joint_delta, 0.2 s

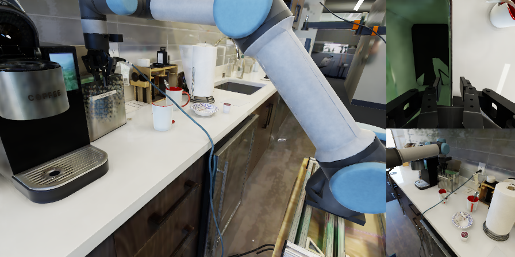R joints -178 -46 43 -87 -90 81, 783 158 205, -1 -1 -100, -98 -19 1, 30. Camera 124 636 378, 45 -79 -41, -85 -52 6

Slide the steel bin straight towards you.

R499494513489500499501
